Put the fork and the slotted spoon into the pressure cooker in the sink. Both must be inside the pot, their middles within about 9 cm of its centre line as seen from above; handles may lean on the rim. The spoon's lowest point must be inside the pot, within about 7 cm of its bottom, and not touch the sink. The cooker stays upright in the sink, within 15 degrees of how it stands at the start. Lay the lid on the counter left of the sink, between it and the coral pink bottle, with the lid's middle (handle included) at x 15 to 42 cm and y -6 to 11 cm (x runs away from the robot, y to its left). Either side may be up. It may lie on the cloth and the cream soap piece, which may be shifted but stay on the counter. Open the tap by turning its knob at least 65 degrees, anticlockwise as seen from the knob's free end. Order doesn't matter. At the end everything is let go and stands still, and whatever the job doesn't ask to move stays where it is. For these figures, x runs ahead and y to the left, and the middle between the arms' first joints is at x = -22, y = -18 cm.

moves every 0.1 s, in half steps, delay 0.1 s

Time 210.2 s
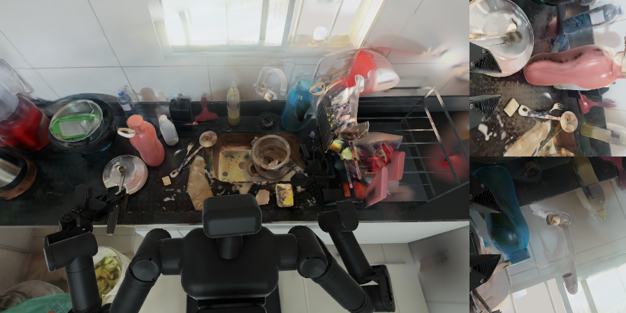C562 R570728391481510598532407516056e605740246 L384751344529559575594497466031e396743230

L518570546502492492500e529554532
L531574557502494492500e533558541
L545576567502496492500e538562548
L566572576504500493500e542562556
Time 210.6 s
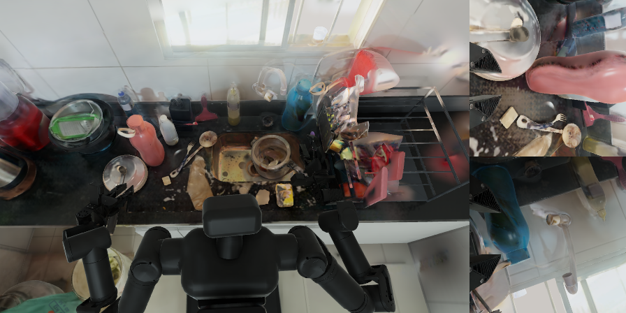C562 R570728391481510598532406516056e605740246 L386764353526558577596495472031e402752235

L583566582504502493500e547560559
L596552587505504495500e550556564
L606536590507506496500e552550566
L616522588509508498500e550542564
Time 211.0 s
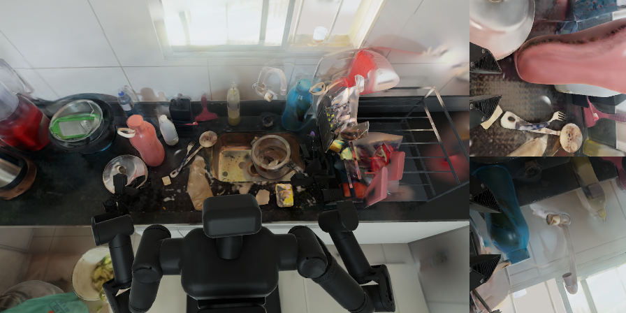C562 R570728391481510598532406516056e605740246 L404778371527555579596494472030e412764249

L618508582510510500500e549534561
L613492575512510501500e546528557
L604484565512508501500e541522551
L588480552510508502500e533516543
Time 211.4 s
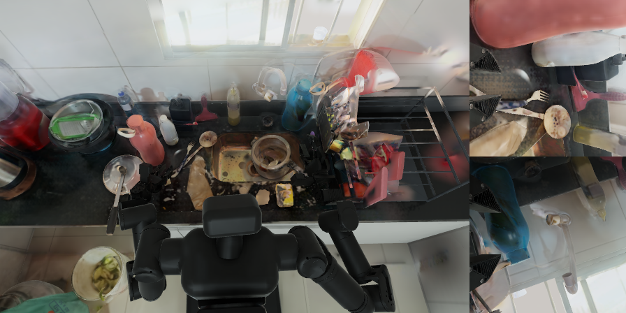C562 R570728391481510598532406516056e605740246 L424779386530550581594498467030e420770259

L567482537508508502500e524510535
L542486523506504499500e516506520
L518492511e506502510
L507496504
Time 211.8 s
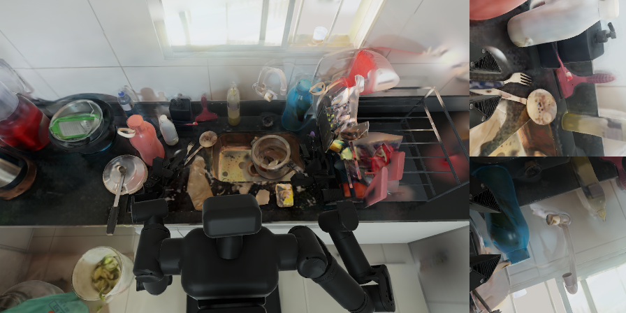C562 R570728391481510598532406516056e605740246 L433776391532547582593500464030e424772264

L501498502
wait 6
L503514505e502500500
L506548518e509502496
L509580521e517502490
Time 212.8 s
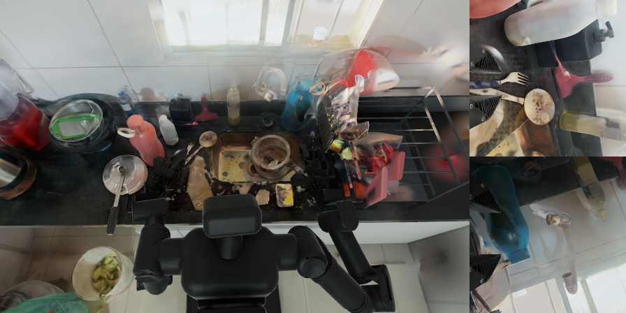C562 R570728391481510598532406516056e605740246 L434778393532546583593501464030e425772264

L512576511e516502492
L508540502e507500496
L500512498
hold
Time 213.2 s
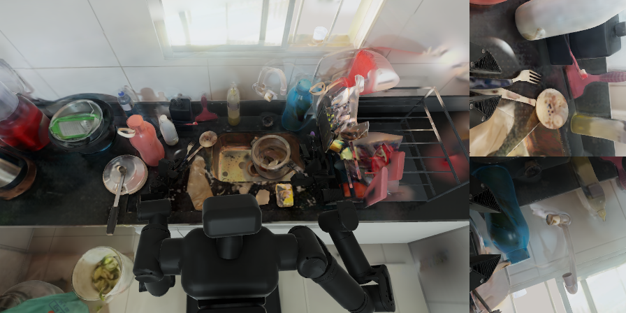C562 R570728391481510598532406516056e605740246 L435788395532546583593500464030e427772262

hold
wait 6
L500500500500500500470
L500500500500500500470
L500500500500500500479
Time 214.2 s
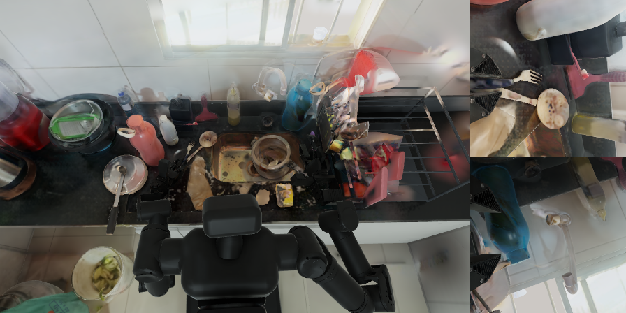C562 R570728391481510598532406516056e605740246 L435788395532547582593500464018e427772262

L500500500500500500486
L500500500500500500486
L500500500500500500486
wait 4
L503488503500504500490e491500510
L509460504500514502490e478500532
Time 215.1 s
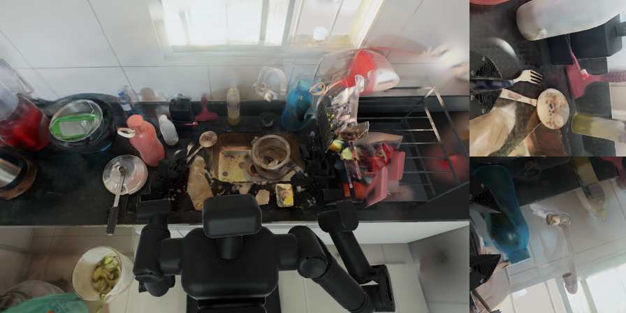C562 R570728391481510598532406516056e605740246 L435788395533547582593500463015e425772264

L513424507500524502490e464498555
L510400509504526501490e457496568
L505402505504522501490e460492562
L501430502502514500490e473494543
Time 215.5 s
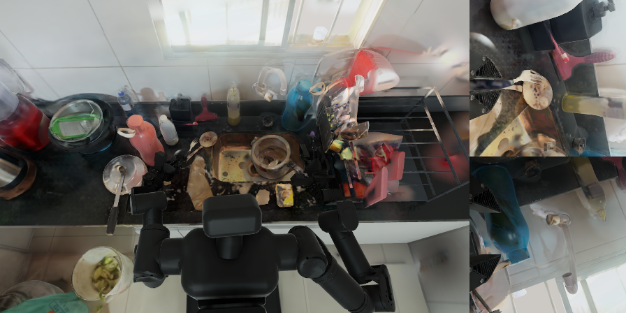C562 R570728391481510598532406516056e605740246 L438775395546548575586499448015e420772271

L499464504e489496520
L500488502
hold
hold
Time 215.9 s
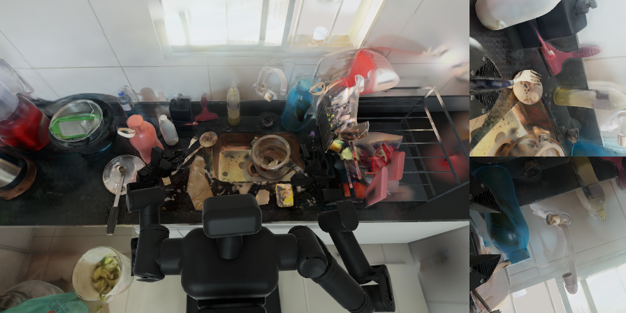C562 R570728391481510598532406516056e605740246 L438769395549547573583500445015e417771277

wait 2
L503496505502500500490e503500503
L511488515505504503490e504500509
L526478527511508505490e505500520
L540468539517512508490e507500529
L554458548521516513490e509498539
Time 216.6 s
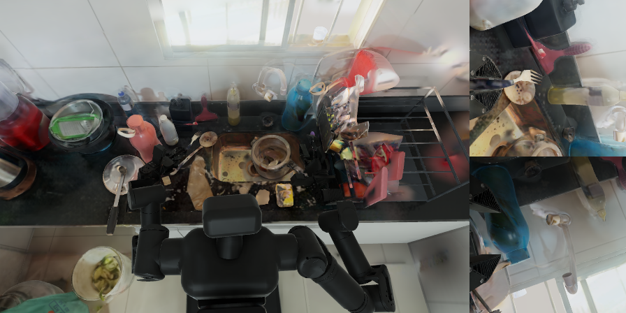C562 R570728391481510598532406516056e605740246 L442764400550544575581508441015e418771281

L569448556527522517490e510496550
L585440558530526520490e512494559
L600432555534528523490e513490565
L615426551536532527490e514486569
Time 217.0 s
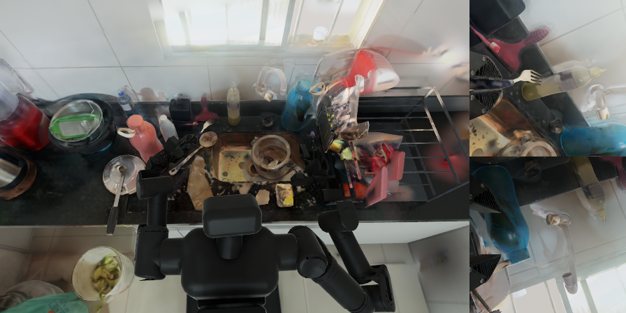C562 R570728391481510598532406516056e605740246 L458752411557536574567533433015e420769291

L629424544539534532490e514480576
L642426533541538535490e516476578
L652430519544540540490e516470578
L655440505545542544490e516464576
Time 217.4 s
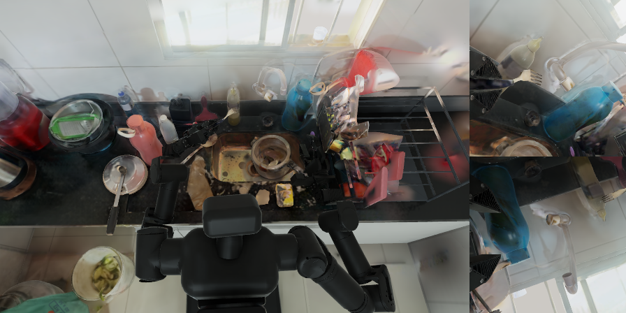C562 R570728391481510598532406516056e605740246 L481739418565531569541563434015e423766304

L657454489546544548490e516460576
L653470480547544551490e517456574
L645490470546544555490e516452570
L631510462544544556490e517448566
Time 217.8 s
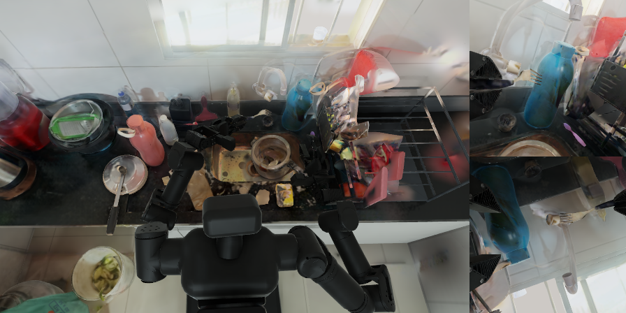C562 R570728391481510598532406516056e605740246 L512731415574534558494589455015e426758318

L615528460543542558490e516446562
L593546463541540559490e515446557
L572558468537538560490e514444551
L547566477535534558490e512446544
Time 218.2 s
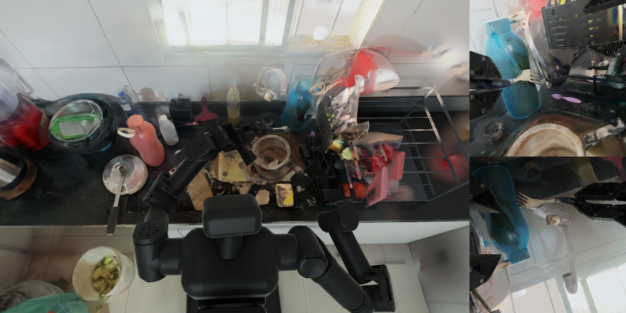C562 R570728391481510598532406516056e605740246 L535740406571552548443582496015e429746331

L527568484532530555490e509450537
L510566492528526552490e508454533
L496560499525522547490e510458527
L487552503519518542490e507464522
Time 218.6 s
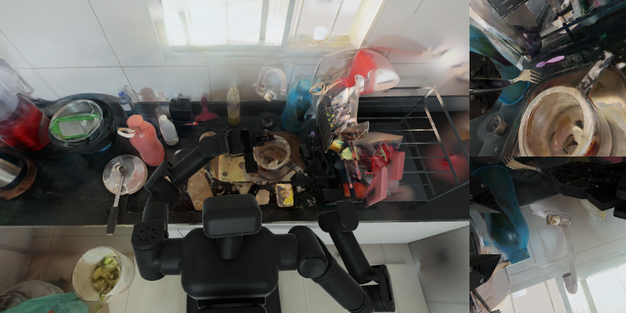C562 R570728391481510598532406516056e605740246 L538752404559565548421557522015e431738338

L484542506515512532490e506470518
L486528507511508523490e503478511
L491518504507506514490e502486507
L495506503502502507490e503494503
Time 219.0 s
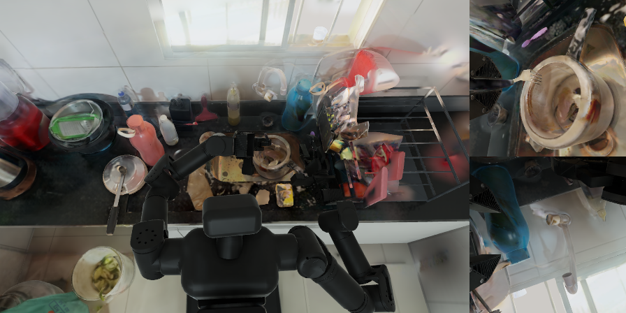C562 R570728391481510598532406516056e605740246 L535759405549571550413537533015e432733341

hold
hold
hold
hold
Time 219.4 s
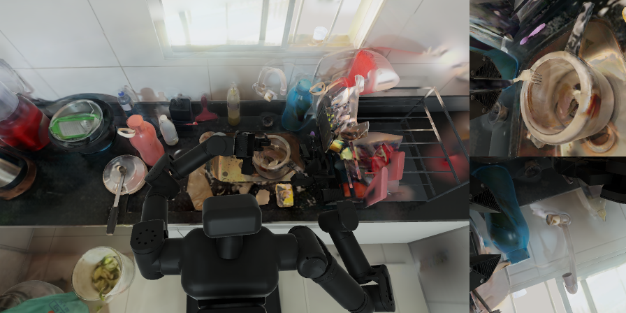C562 R570728391481510598532406516056e605740246 L535760405548572550413535534015e433733341

L509524504e507506498
L529582515497498497490e522518493
L543650519494496499490e539532485
L542690512e548540479
L532676504499502504490e547536477
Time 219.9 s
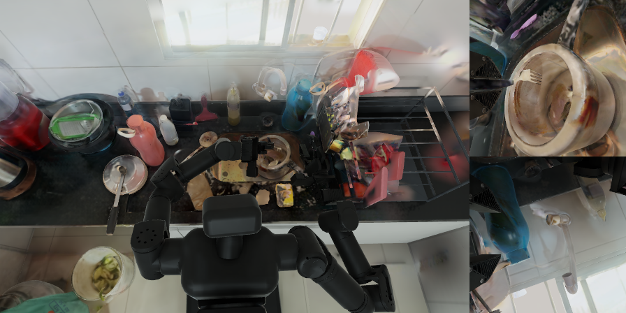C562 R570728391481510598532406516056e605740246 L543783410549571550413537533015e437736339

L516622496501504504490e531526483
L503556495e513512491
L500514498
hold
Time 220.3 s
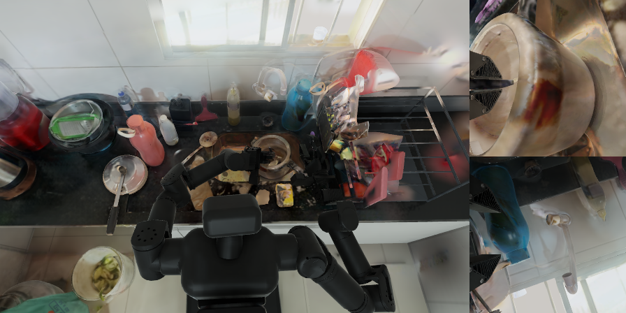C562 R570728391481510598532406516056e605740246 L545798410549572550413535534015e442740337

hold
hold
L500502498500500500528
L500502498500500500528
L500500500500500500523
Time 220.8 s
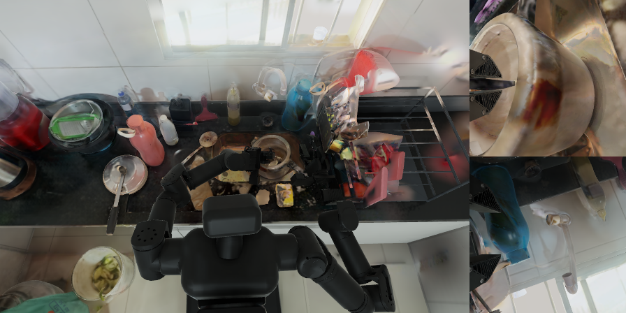C562 R570728391481510598532406516056e605740246 L545798410548572550413535534033e442740337

L500500500500500500509
hold
hold
hold
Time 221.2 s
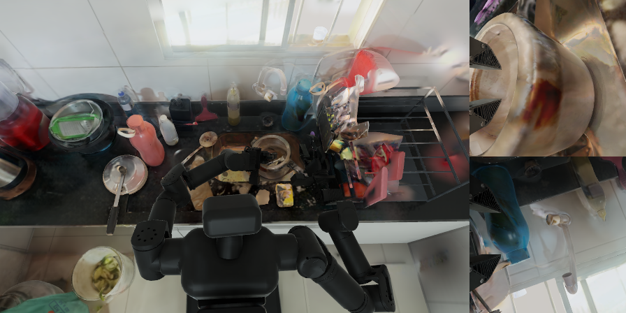C562 R570728391481510598532406516056e605740246 L545798410549572550413535534041e442740336

hold
hold
hold
hold
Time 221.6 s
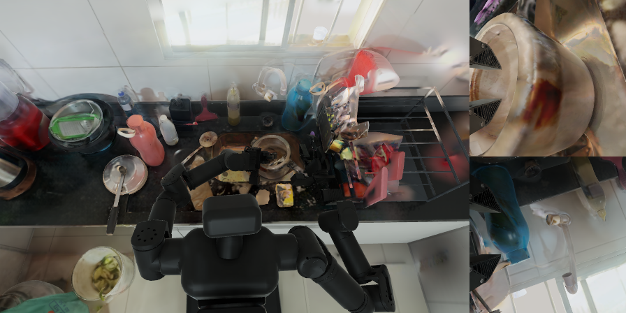C562 R570728391481510598532406516056e605740246 L545798410549572550413535534041e441741336

hold
L497490495499496498500e495504497
L490464483492488492500e478516490
L476436471487480485500e459528482
L461418468484476480500e447532475
L453426466485480484500e449530473
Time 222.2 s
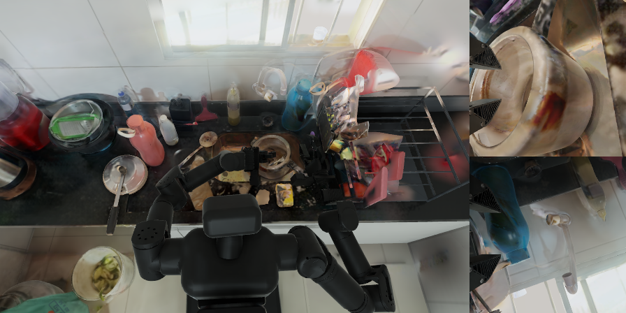C562 R570728391481510598532406516056e605740246 L540787405548572550413545519041e436744334

L463448476490486489500e465520481
L484478488497494495500e486508490
L497496497
hold
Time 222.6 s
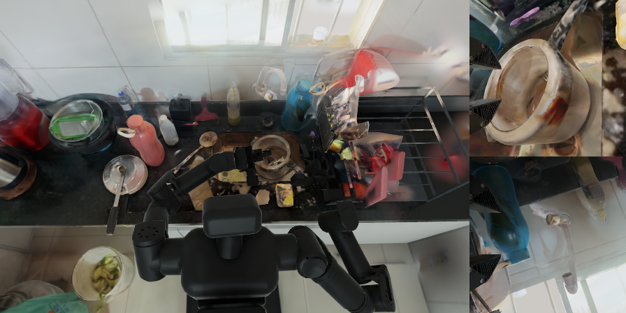C562 R570728391481510598532406516056e605740246 L535781402548572551414549512041e431747331

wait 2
L500496500497498497500e499502498
L500484502493492488500e498508493
L499466506487484476500e496518484
L491450510480476464500e494526474
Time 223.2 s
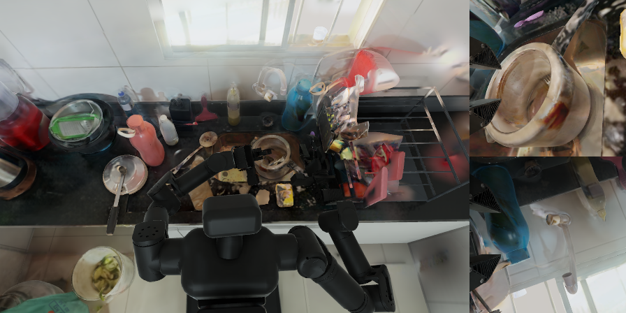C562 R570728391481510598532406516056e605740246 L535778403550571550417555507041e431748330

L477440519474468455500e492534465
L452436527469462449500e490540456
L426440531462456443500e488544448
L398448537457450440500e486546439
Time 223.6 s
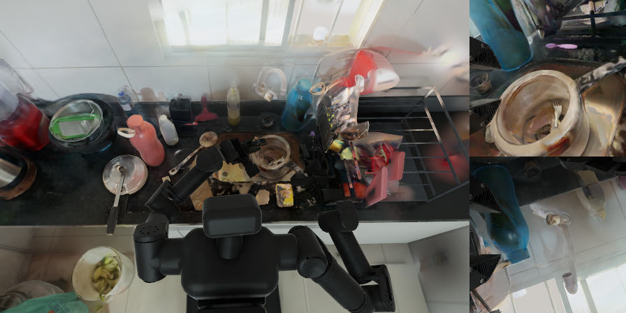C562 R570728391481510598532406516056e605740246 L527764408562560550447579471041e429756321

L370464536455446441500e486546433
L346482530453444441500e484544424
L327502515451444441500e481542417
L313522499450446444500e480538413
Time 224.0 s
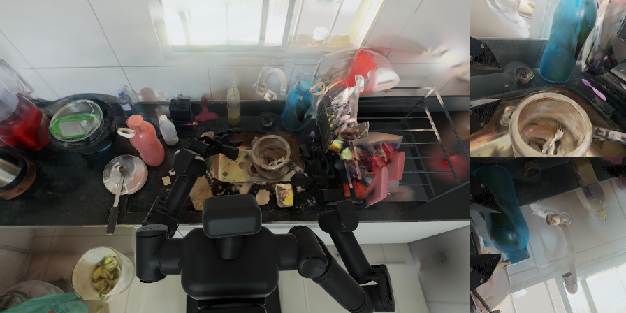C562 R570728391481510598532406516056e605740246 L502759413566552555494576436041e426764309

L309534482453448447500e481532409
L314542462456450452500e482526407
L324548444457454457500e481520409
L339544434462458460500e482512413
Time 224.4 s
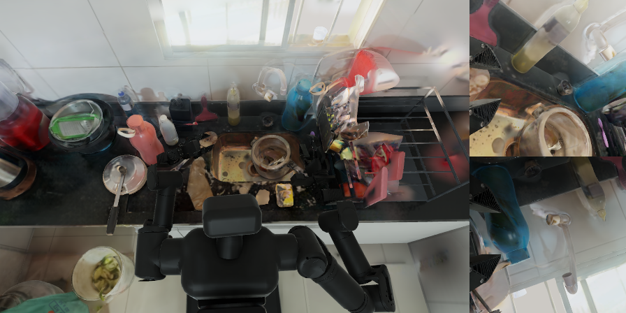C562 R570728391481510598532406516056e605740246 L461767406563547562549538421041e422770289

L358538426467462467500e483508418
L379534423472468472500e486502424
L400526428477474478500e487498435
L423522438481480483500e490496448
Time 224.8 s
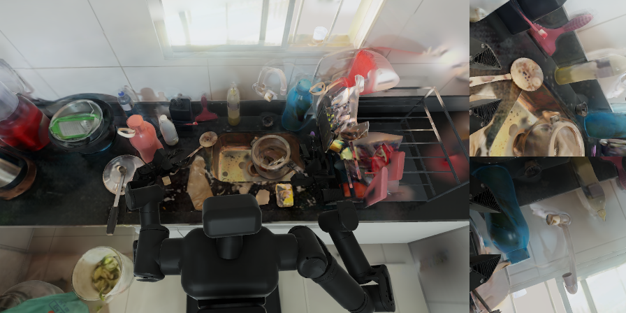C562 R570728391481510598532406516056e605740246 L436774391558548566571508430041e419771274

L445512454486486488500e493496461
L468506472491490494500e496498476
L486500488e498498489
L497500497
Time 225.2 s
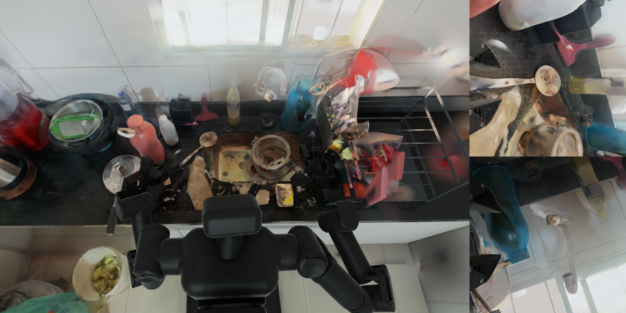C562 R570728391481510598532406516056e605740246 L429775385556549567576500435041e418771268

hold
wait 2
L509524513e502500499
L528570536e506502499
L537586536e506502499
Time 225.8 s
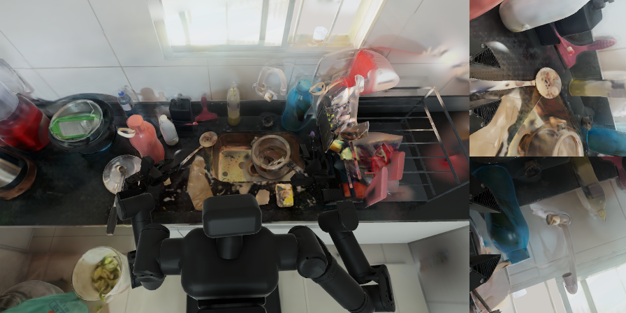C562 R570728391481510598532406516056e605740246 L430778388555548568577501436041e418771268

L525552514e504502499
L508514502
hold
hold
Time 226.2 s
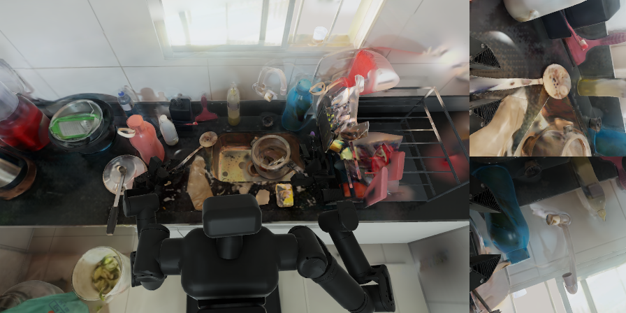C562 R570728391481510598532406516056e605740246 L434787391556549567577500436041e419771268

hold
L502500500500500500460
L502500500500500500460
L500500500500500500469
L500500500500500500479
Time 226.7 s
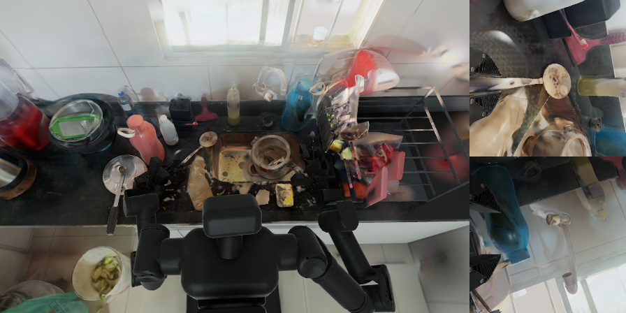C562 R570728391481510598532406516056e605740246 L434787391556549567577500436022e417771269

L500500500500500500479
L500500500500500500479
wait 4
L505458503502512499490e473494524
L516380504502530499490e424476568
L514356503503532503490e413466579
L505412505505516505490e451478548
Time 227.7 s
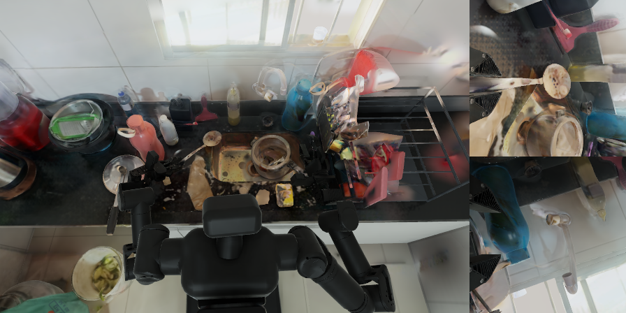C562 R570728391481510598532406516056e605740246 L436774390565548558567498426022e411769274

L503476503
L502498499
L502496500
L502496500
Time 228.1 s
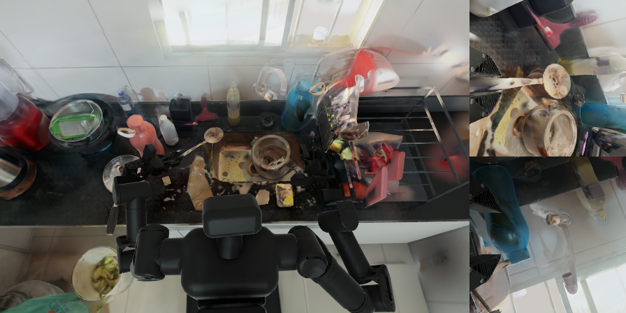C562 R570728391481510598532406516056e605740246 L436768390567549556564500423022e406767279

hold
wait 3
L509498504502504500490e503500505
L534492514507510506490e507502520
L565486528513520514490e515502541
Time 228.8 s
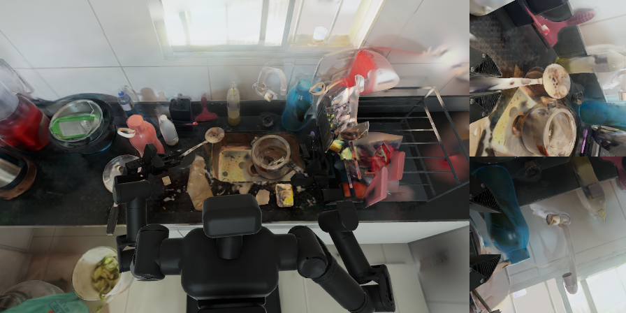C562 R570728391481510598532406516056e605740246 L439767392567549555562503422022e407767282

L600478537519530521490e522500561
L624472539526538529490e529496575
L644468533530544536490e533490584
L652466527533548543490e533482591
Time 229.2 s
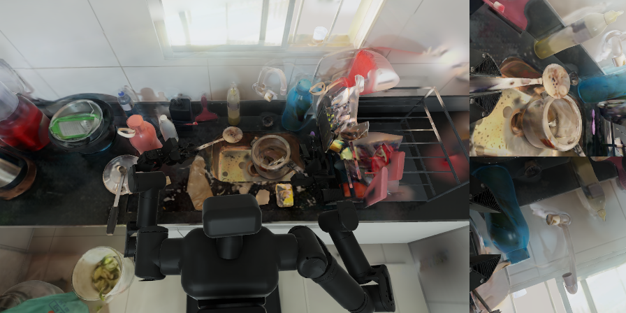C562 R570728391481510598532406516056e605740246 L462762399569555547537529412022e412765295

L650468516534548547490e535476591
L638472507535546550490e535472583
L619480500534542547490e531470574
L596486497529534542490e526472560
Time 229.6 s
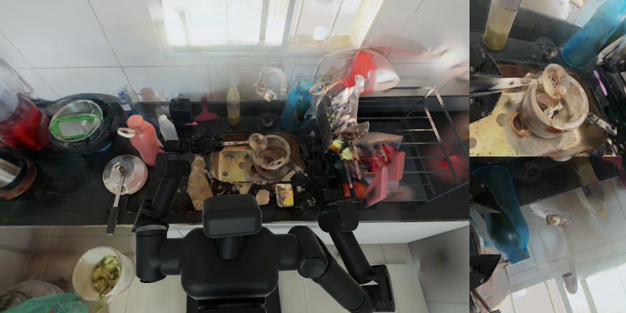C562 R570728391481510598532406516056e605740246 L489757401561568540493556417022e418761310

L569492496522524534490e520476546
L542494498514514520490e512484528
L516498500504506507490e505492512
hold
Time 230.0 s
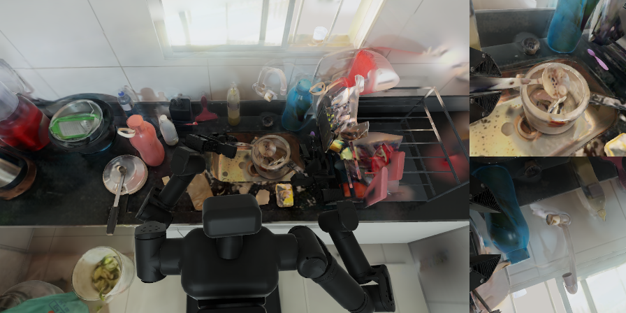C562 R570728391481510598532406516056e605740246 L499755400555573541474561425022e421758317

hold
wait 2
L510520511e509504496
L536568529500498500490e530516489
L568630535e553528476
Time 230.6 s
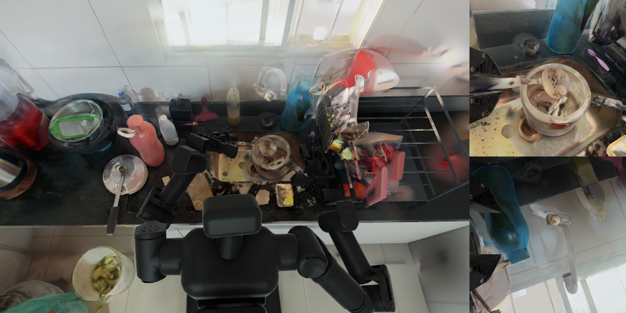C562 R570728391481510598532406516056e605740246 L501760404554572543475563426022e425759316

L590670520e566534465
L589666497e562530464
L563618485496504501490e542520473
L528554486e517508488
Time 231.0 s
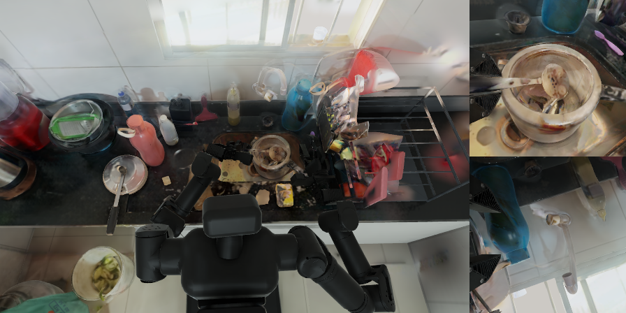C562 R570728391481510598532406516056e605740246 L518789406555573542474562426022e434763312

L505516497
L500502500
hold
hold
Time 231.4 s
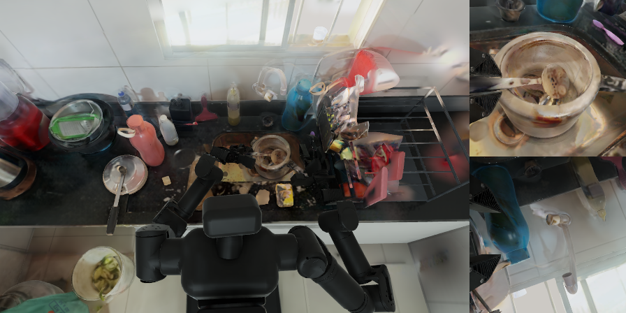C562 R570728391481510598532406516056e605740246 L518790406555573541474561426022e436764311

L500502498500500500524
L500502498500500500524
L500502498500500500521
L500502498500500500509
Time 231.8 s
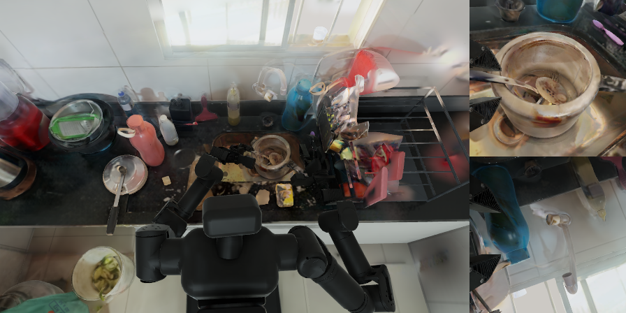C562 R570728391481510598532406516056e605740246 L518790406555573541474561426042e436764311

hold
hold
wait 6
L494478490e506504491
L475432469500502498500e515516471
